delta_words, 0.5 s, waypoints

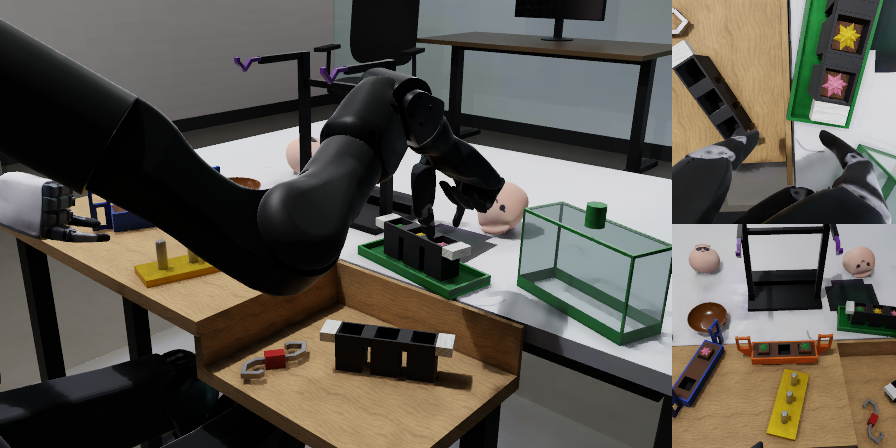R 135 314 846, -8 99 10, 71 -2 71, 47, tips -3 90 170, -5 153 186, -15 93 120, -33 96 122, -55 97 119. L -326 329 880, 81 35 47, 51 0 -86, 50, tips -1 103 160, -1 175 166, 8 104 106, 27 105 107, 46 109 110. Camera 418, 0 34 94, 100 1 0

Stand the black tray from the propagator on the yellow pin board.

R right 2 down 10 away 37 tipaway 1 cw 8 tipleft 2 open 9t500499500i500502500 L right 0 tipaway 0 open 5t500501500i500499500
